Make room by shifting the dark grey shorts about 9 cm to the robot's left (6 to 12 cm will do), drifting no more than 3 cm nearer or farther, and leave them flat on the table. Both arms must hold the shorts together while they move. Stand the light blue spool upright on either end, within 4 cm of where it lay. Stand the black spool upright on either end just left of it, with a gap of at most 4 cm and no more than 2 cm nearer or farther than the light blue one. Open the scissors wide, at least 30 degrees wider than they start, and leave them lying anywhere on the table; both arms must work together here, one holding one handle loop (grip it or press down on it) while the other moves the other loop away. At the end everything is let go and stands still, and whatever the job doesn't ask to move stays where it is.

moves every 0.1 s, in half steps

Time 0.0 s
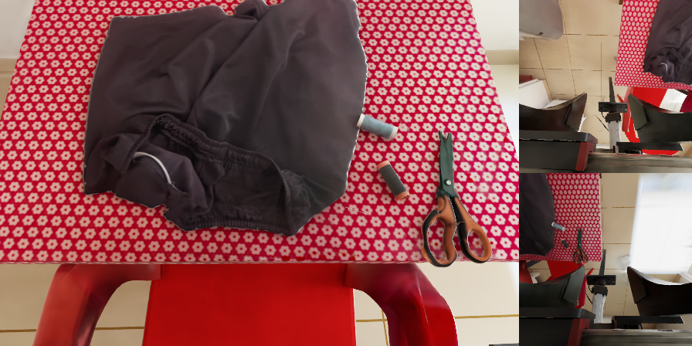C567 R610566313497590544600502502087 L388565304496589546600501505087

R479518511500502500460 L516520515498500499460
R458536520500504500460 L531540530498502499460
R441552529500506500472 L543556543498502499472
R456530524507508498500 L532540538
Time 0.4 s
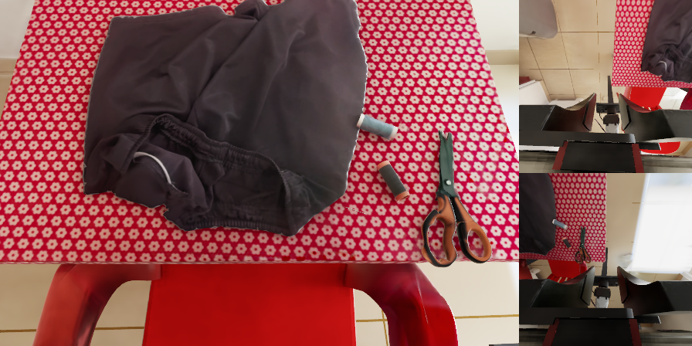C567 R603574315495592539600503505046 L393572307499591542600500502046

R460522530512512498500 L527536545504496501500
R458522531513514499500 L530540550504494501500
R444532534512514498500 L540556557
R457522526511512500500 L529546546499496502500
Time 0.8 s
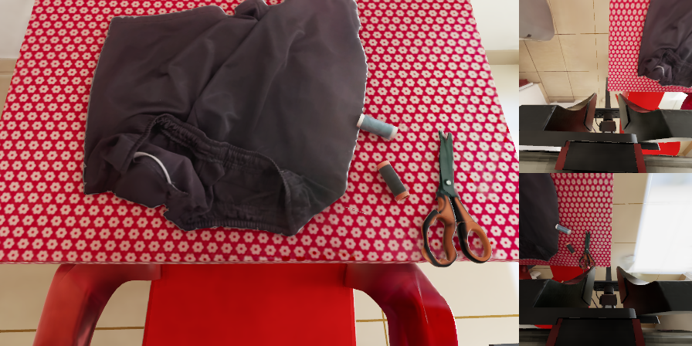C567 R596580319497592539600502503044 L399578312500591542600500501045

R460522530512514498500 L527544547
R457530533509516499500 L530546550501496503500
R445544536507514498500 L540556552
R457536533504512500500 L530548544
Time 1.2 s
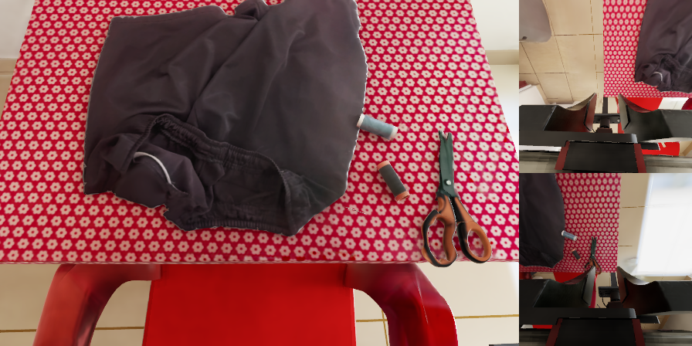C567 R587586322498591542600502500044 L405587319500592540600500500045

R458542535504514500500 L530548544
R455544538505514498500 L533546547502496501500
R442552537505512498500 L542556553
R455542532503512497500 L533550543
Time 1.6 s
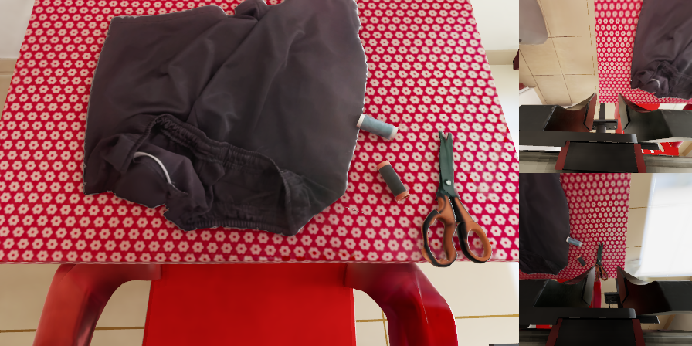C567 R580592326500591543600501498044 L410593324500592540600500500045

R459544533504514500500 L531550542499496502500
R456544536505514498500 L534550545
R444554538505512498500 L542558551499498502500
R456546530503510499500 L533546541
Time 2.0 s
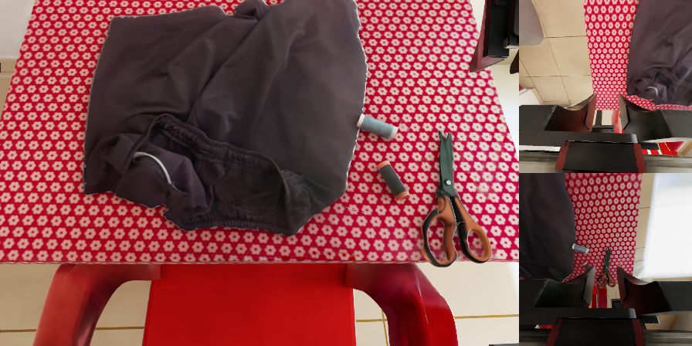C567 R571601331501590543600501495044 L417603330500593537600500499045

R458546531503512499500 L531546540
R455544534505514498500 L533542547502498501500
R442554537503512497500 L542550553
R453538531505510498500 L534538544
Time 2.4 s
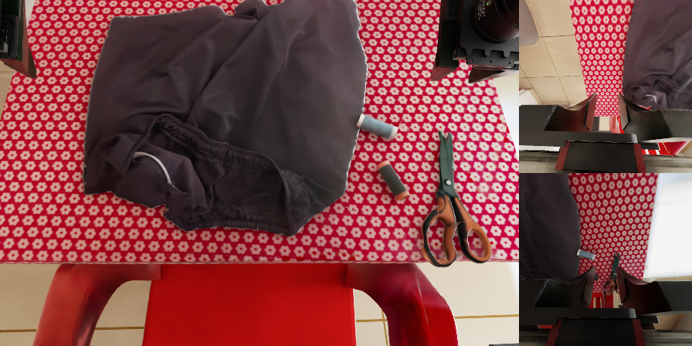C567 R564608334504591542600499493044 L421611335500594535600500498045

R456532536506512500500 L534532545504498501500
R453526544511514500500 L533526552
R445532547511512500500 L534530554504498501500
R437544544509512499500 L538542551
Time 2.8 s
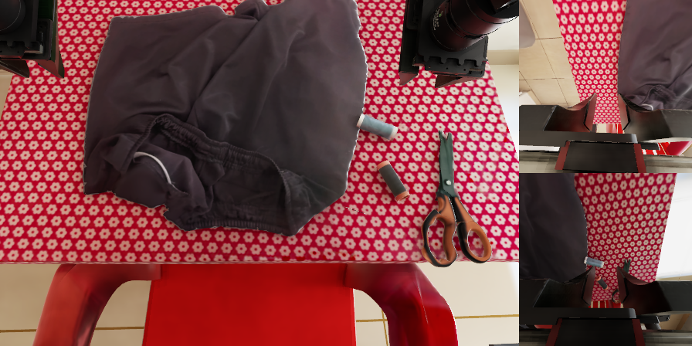C567 R556617338506591541599498490044 L427619341501594534600500497045

R443542542506512500500 L537542549500500500500
R447534542508512501500 L534536545
R465516534508510501500 L523520535
R472512528509510499500 L521516530
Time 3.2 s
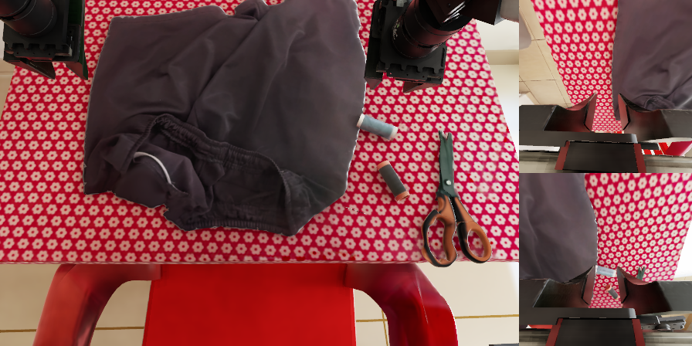C567 R549624341507591541599499487044 L431625345501595532600500497045

R475508527509510499500 L519512527504498501500
R472512528507508498500 L521516530
R474516522505506498500 L520518525501500503500
R479512520505506498500 L515516521
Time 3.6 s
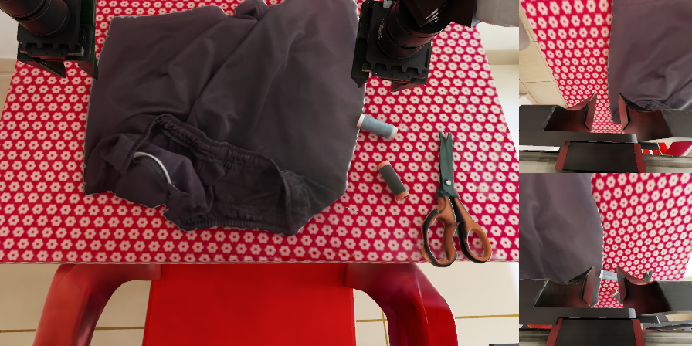C567 R546627344507591542599499485044 L434628347501595532600500496045

R482508519505506498500 L513510520
R482506519505506498500 L512508520
R482506519505506498500 L512508520
R483510517505506498500 L510512517
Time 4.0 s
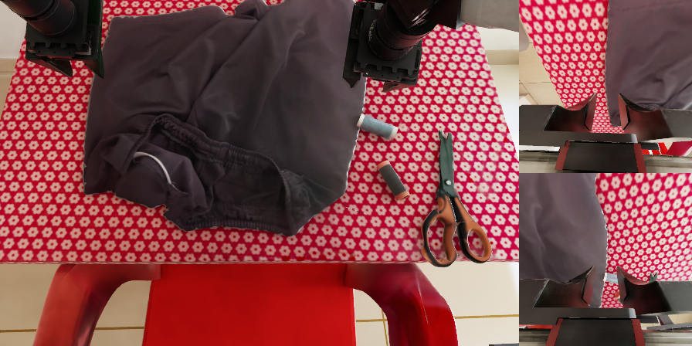C567 R543629345508590542599499484044 L435629349501595532600500496045

R488506515505506498500 L509510514
R491502512505504498500 L508506514
R495496513505504498500 L506502513
R496496511 L506500513
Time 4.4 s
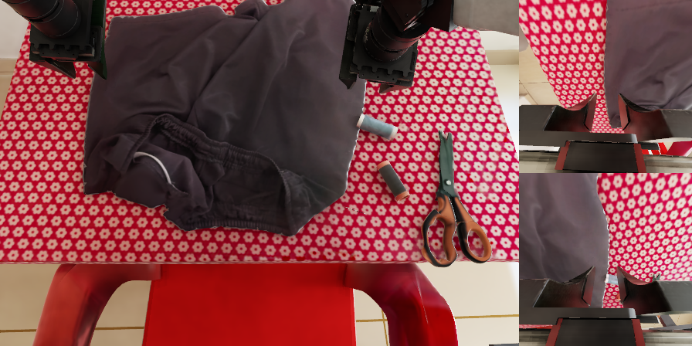C567 R543630345508590542599499483044 L436631349501595532600500496045

R496496511 L504500512
R496496511 L504500512
R494498509 L503500508
hold
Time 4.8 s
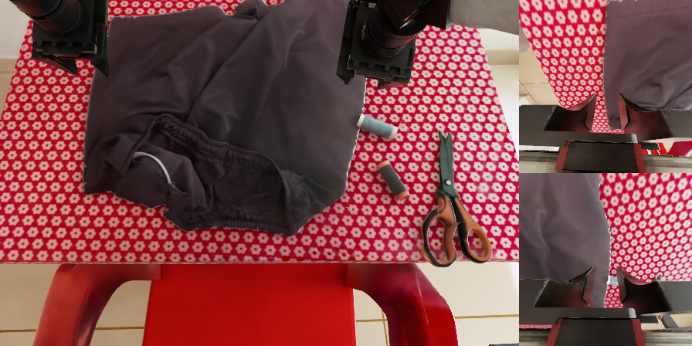C567 R542629347509589544598499482044 L436631351500594533600501497045

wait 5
R503500497
R503500497
R503500497
R503500497
R501514496 L499512502
R499524497 L501524503
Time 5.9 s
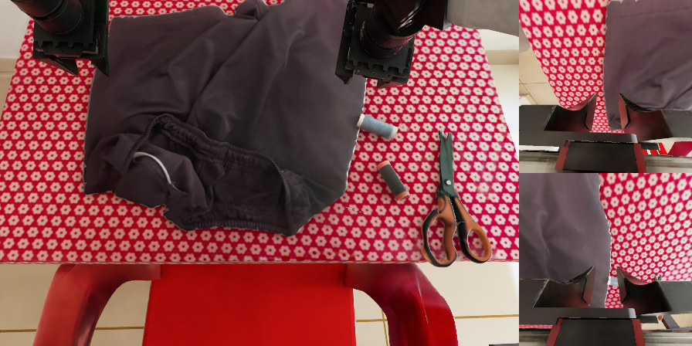C567 R542629347510589545598499482044 L436631351500594533600501497045

R499532497 L500530504
R499536497 L500528504
R500538496 L500526500
R500536496 L499526497
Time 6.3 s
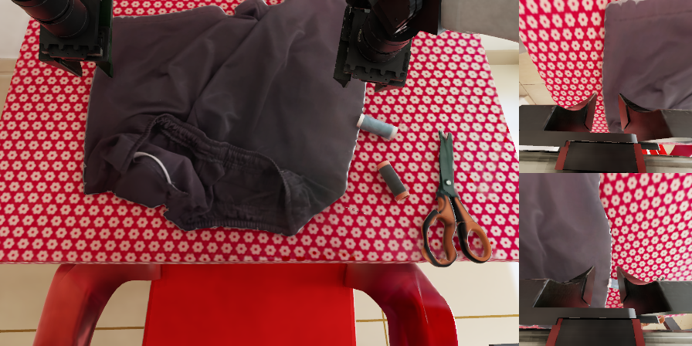C567 R541632347510589544598498482044 L437633352500594534600501497045

R500536496 L498530495
R500536496 L497536490
R500534496 L496536488
R500530494 L496530488
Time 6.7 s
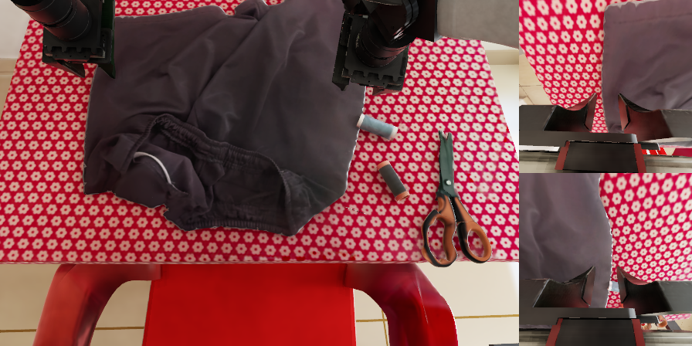C567 R541634347510589544598498482044 L437635353500594535600501497045

R502528494 L496526488
R502528494 L496524488494500500500
R502526494 L496524488494502500500
R502526494 L497524486494502500500
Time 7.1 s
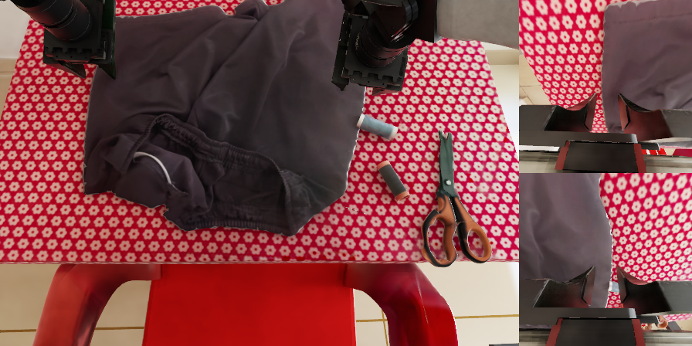C567 R541634347510589545598499482044 L437636353500594535600501497045

R500526494 L497522486
R503524493 L496520488
R503520493 L496516488494500500500
R503516493 L497514486493500502500
